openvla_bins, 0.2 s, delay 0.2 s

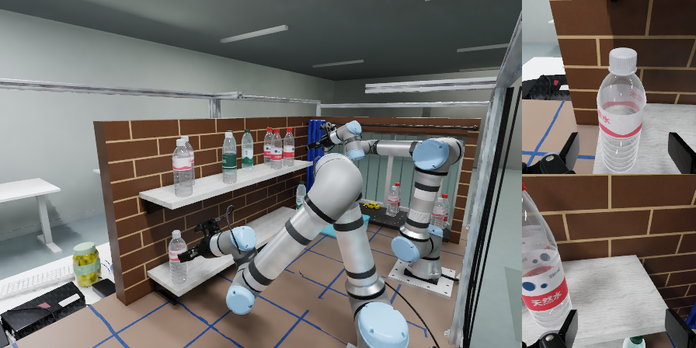R 291 -150 1614, -61 27 74, 74 -15 66, 87. L -273 293 1023, -74 30 60, 58 -18 80, 88. Camera 774, 0 -97 -22

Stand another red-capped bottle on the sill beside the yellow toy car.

122 125 120 128 123 127 254 128 128 128 128 128 128 255
